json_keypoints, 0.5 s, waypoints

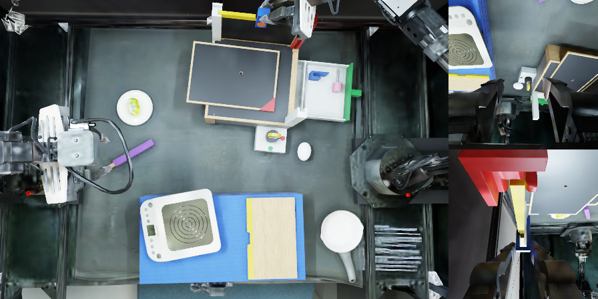R 346 -98 226, 8 76 -64, -100 10 0, 19. L 28 215 295, 6 -49 -87, 99 12 0, 45. Camera -4 5 848, 8 -2 -100, 0 -100 2
{"right": {"points": [336.6, -189.5, 303.0, 365.2, -99.7, 226.2, 326.4, -95.9, 226.1]}, "left": {"points": [21.5, 274.1, 398.9, 60.4, 218.7, 294.7, -4.1, 211.0, 294.9]}}

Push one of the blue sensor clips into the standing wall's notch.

{"right": {"points": [338.2, -190.4, 291.1, 357.9, -99.4, 214.7, 338.0, -97.4, 214.6]}, "left": {"points": [21.6, 274.2, 398.9, 61.1, 218.7, 294.7, -4.8, 211.0, 295.0]}}
